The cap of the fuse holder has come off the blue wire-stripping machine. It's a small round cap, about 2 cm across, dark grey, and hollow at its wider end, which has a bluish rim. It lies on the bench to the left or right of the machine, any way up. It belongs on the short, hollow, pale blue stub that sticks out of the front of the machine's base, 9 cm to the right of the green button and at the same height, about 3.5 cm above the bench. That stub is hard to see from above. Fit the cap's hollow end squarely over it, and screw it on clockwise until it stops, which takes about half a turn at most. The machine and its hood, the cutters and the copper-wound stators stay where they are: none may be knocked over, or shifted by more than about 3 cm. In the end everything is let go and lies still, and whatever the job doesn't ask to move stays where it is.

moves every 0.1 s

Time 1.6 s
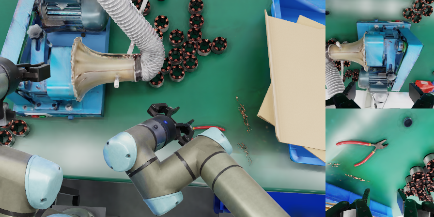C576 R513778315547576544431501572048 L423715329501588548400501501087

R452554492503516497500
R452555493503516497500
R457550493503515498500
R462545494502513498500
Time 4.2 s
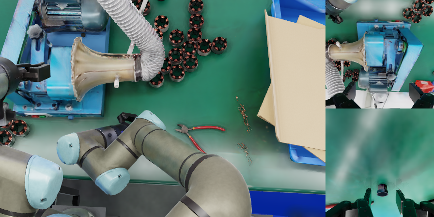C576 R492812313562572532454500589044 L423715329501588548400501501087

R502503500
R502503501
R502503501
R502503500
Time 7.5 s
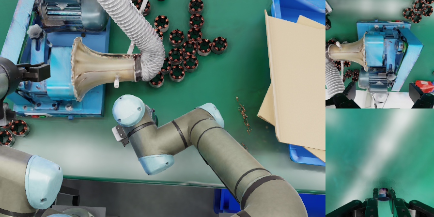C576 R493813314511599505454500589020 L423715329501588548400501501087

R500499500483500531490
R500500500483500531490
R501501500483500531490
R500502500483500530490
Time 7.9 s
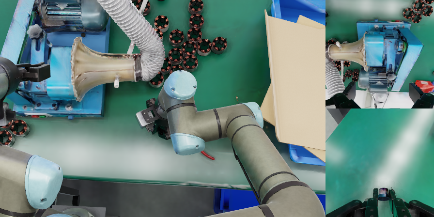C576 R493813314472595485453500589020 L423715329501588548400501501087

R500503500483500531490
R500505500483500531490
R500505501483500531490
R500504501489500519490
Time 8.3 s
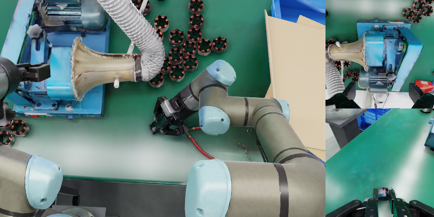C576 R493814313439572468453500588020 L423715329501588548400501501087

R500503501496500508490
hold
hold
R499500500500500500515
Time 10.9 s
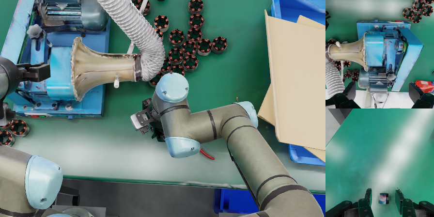C576 R491811312485599491453501588044 L423715329501588548400501501087

R494497499517500470500
R495498499517500471500
R496499499515500473500
R498499499514500476500
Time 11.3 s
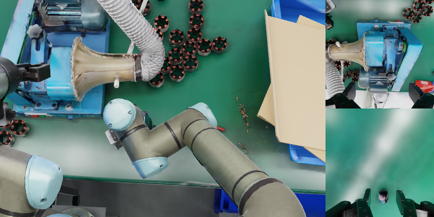C576 R490810312522597511453500588045 L423715329501588548400501501087

R499500500510500482500
R500500500508500487500
R500500500504500494500
R500500500502500497500
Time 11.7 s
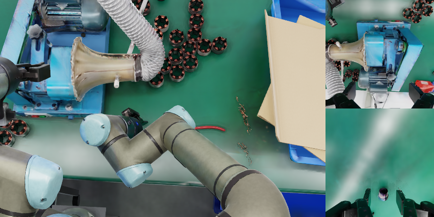C576 R490810312536591519453500588045 L423715329501588548400501501087

hold
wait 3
R501505502499501502500
R502510503498503504500
R503510502498502503500
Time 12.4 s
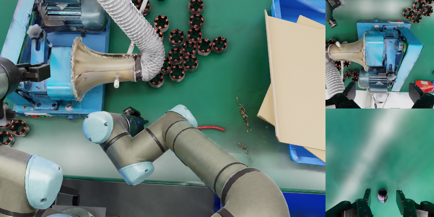C576 R490812312534592517455500589045 L423715329501588548400501501087

R503509501
R503510500
R502508500
R501505500
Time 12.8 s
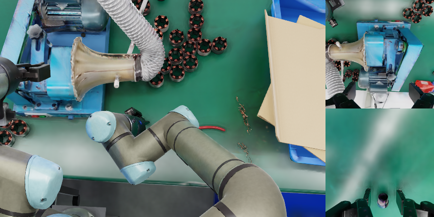C576 R491815313534593517455500589045 L423715329501588548400501501087

R501503500
R501503500
R501502500
R501501500500500500460
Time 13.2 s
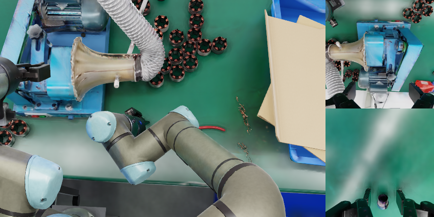C576 R491816313534593517455500589045 L423715329501588548400501501087

R501501500500500500460
R501500500500500500460
R500500500500500500472
R500500500500500500480
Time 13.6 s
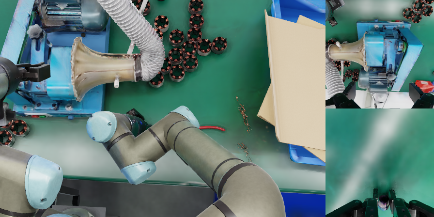C576 R491816313534593517455500589020 L423715329501588548400501501087

R500500500500500500480
R500500500500500500480
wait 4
R500494500
R500488500
R500488500
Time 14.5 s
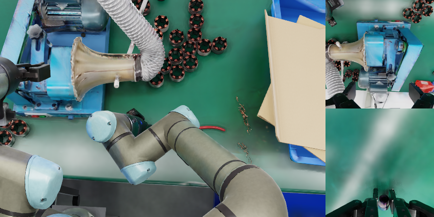C576 R491814312534593517455501589020 L423715329501588548400501501087

R499488501
R499487501
R499482501
R499483501
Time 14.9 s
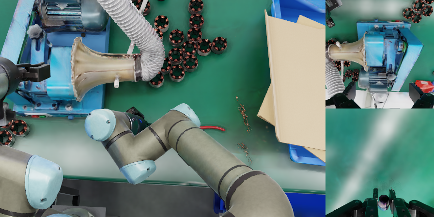C576 R491809312534593517455501589020 L423715329501588548400501501087

R499489501
R499495501
R499498501
R499498501
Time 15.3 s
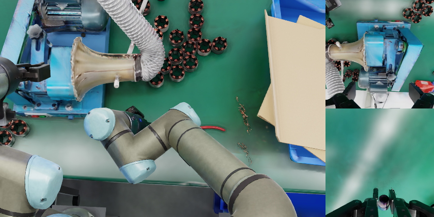C576 R491807313534593517455500589020 L423715329501588548400501501087

hold
hold
hold
R488494500500493500490
R477489499500486500490
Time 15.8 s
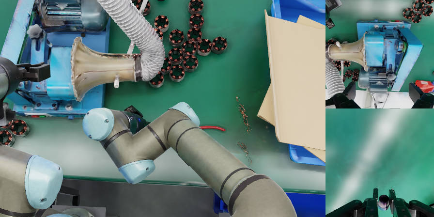C576 R489806313533593518451500587020 L423715329501588548400501501087

R460483498500476500490
R452481497500472501490
R445481497500468501490
R446484497499469500490
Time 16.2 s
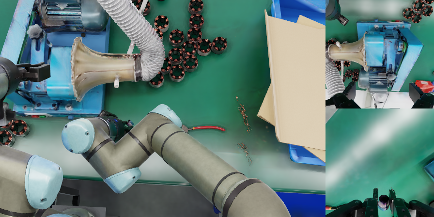C576 R472799312524593529424500565020 L423715329501588548400501501087

R446488497503470504490
R445489497507472509490
R446493496509473513490
R445494496509473514490
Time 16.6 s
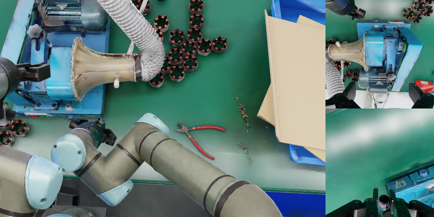C576 R451795312501591542407486533020 L423715329501588548400501501087

R451499497508476513490
R456500497508478511490
R468502497506484508490
R476503497504487506490
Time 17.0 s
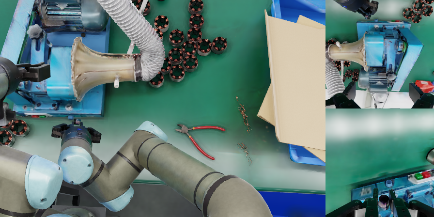C576 R436794311477585548405471507020 L423715329501588548400501501087

R488503498502494503490
R496503499
R501502500
hold
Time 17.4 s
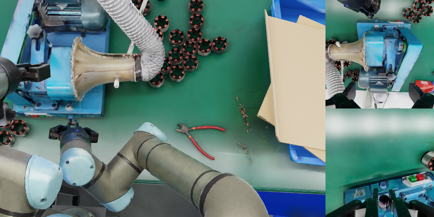C576 R434794311474584548405469503020 L423715329501588548400501501087

R500502500
R500502500
hold
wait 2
R499504499499500495490
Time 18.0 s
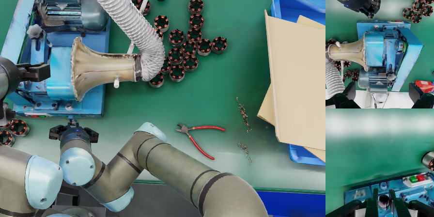C576 R434795311475584548405470503020 L423715329501588548400501501087

R498508499498500489490
R496513498497500481490
R495516498497500478490
R494517498496500476490
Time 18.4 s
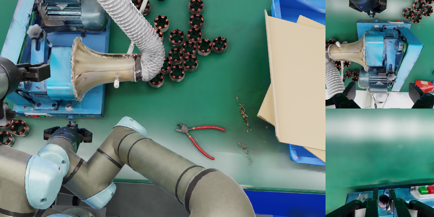C576 R433799311495590544400492504020 L423715329501588548400501501087

R494517498496500476490
R494517499496500475490
R494518500497500475490
R495516501497500477490
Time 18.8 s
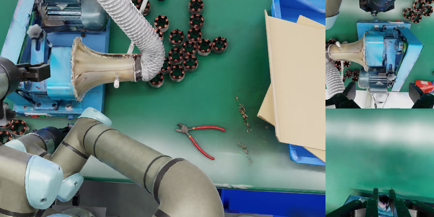C576 R431806311523589539403523503020 L423715329501588548400501501087

R495514501497500480490
R497510501498500485490
R497507501498500489490
R499503500499500495490
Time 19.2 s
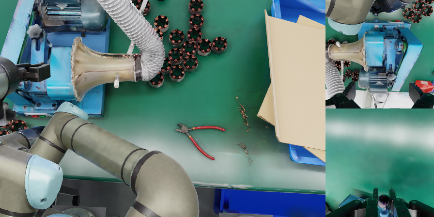C576 R430809311539585536409541502020 L423715329501588548400501501087

hold
hold
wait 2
R500500502
R500500505
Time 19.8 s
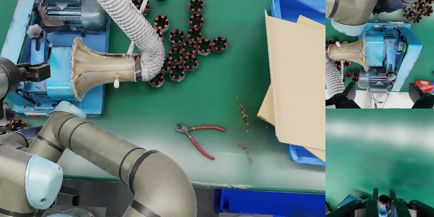C576 R429809311539585536409541502020 L423715329501588548400501501087

R500500507501499500490
R500500506
R500500505
R500501505
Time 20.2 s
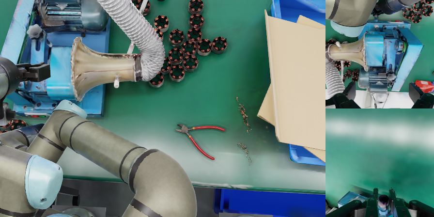C576 R429809313539585537409541502020 L423715329501588548400501501087

R500501505
R500501505
R500500504
R500500504
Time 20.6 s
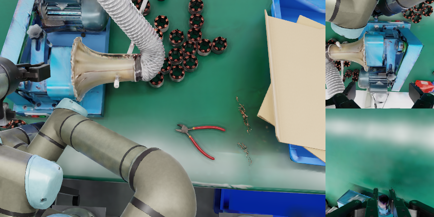C576 R430809314539585537409541502020 L423715329501588548400501501087

R499500504
R500501504
R500501503
R500501503
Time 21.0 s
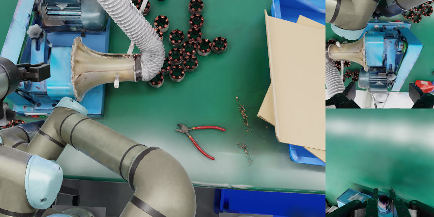C576 R430809315539585537409541502020 L423715329501588548400501501087

R500500503
R500500504
R500500504
R500500504
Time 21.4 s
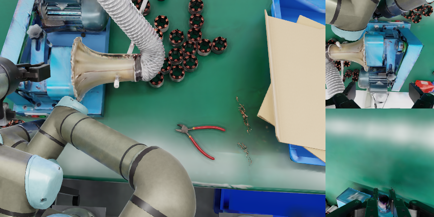C576 R430809316539585537409541502020 L423715329501588548400501501087

R500500504
R500500504
R500500505
R500500504
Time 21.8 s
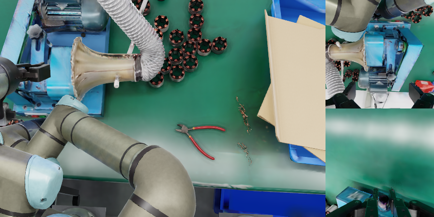C576 R430809317539585537409541502020 L423715329501588548400501501087

R500500503
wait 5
R500500501
R500500502
R500500503
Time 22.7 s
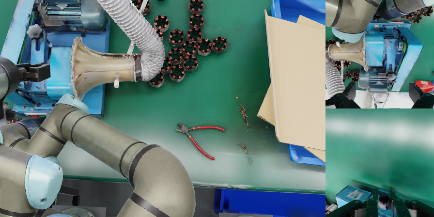C576 R430809318539584537409541502020 L423715329501588548400501501087

R500500502500500502490
R500500501500500505490
R500500501500501509490
R499500501500501512490
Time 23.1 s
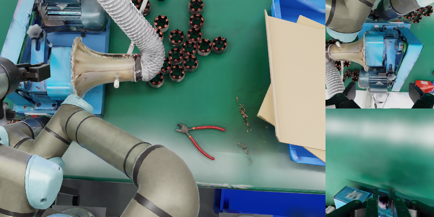C576 R429810318533587537406535502020 L423715329501588548400501501087

R499500501500500513490
R500500501500500513490
R500500501500500513490
R499500501500500513490
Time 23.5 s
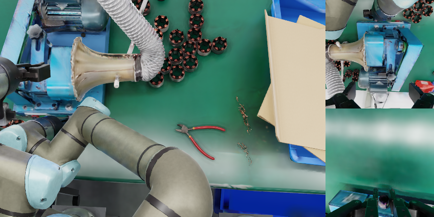C576 R429810318519591537402519502020 L423715329501588548400501501087

R499500501500500513490
R499500501500500513490
R499500501500500513490
R499500501500500513490
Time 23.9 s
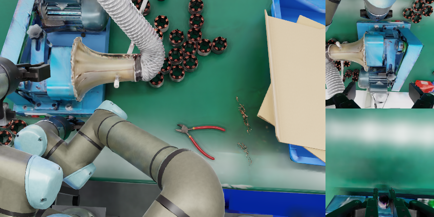C576 R429810318504593537400503502020 L423715329501588548400501501087

R499499500500500513490
R499499500500501514490
R499500500500500513490
R499500500500500513490
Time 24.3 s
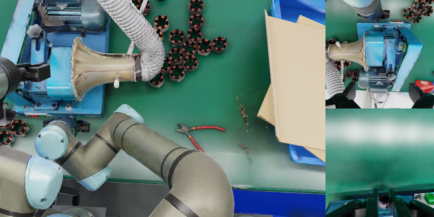C576 R429810318489592538401487502020 L423715329501588548400501501087

R499499500500500513490
R499499500500500513490
R499499500500500513490
R499499500500500513490
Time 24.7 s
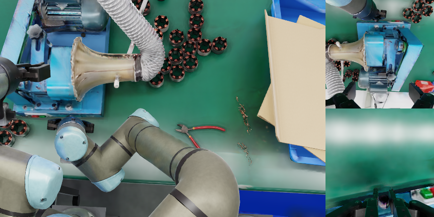C576 R429810318474589538404471502020 L423715329501588548400501501087

R499499500500500512490
R499499500500500510490
R499500500500500505490
R499500500
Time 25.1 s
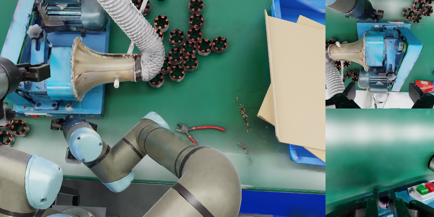C576 R428810318465586538408462502020 L423715329501588548400501501087

R500500500
hold
hold
R500500500500500502490
R500500500500500505490
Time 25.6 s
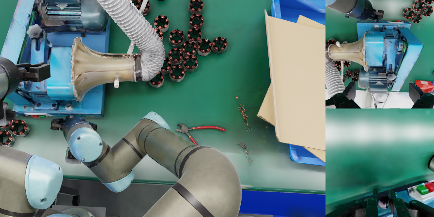C576 R428810318464585538408461502020 L423715329501588548400501501087

R499500500500500509490
R499500500500500511490
R499499500500500512490
R499499500500500513490
